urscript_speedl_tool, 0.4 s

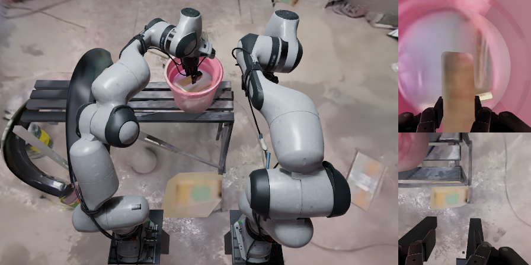R 228 789 598, -7 100 -5, 100 7 -1, 56. L -35 895 770, -2 100 -1, 59 0 -81, 43. Camera 2039, 0 88 47, 100 0 0

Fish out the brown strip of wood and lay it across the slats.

speedl(in_tool([0.000, 0.000, 0.000, 0.00, 0.00, 0.00]), a=5) # right
rq_move(99) # right
speedl(in_tool([-0.135, -0.081, -0.080, -0.01, 0.00, -0.56]), a=5) # left
rq_move(246) # left
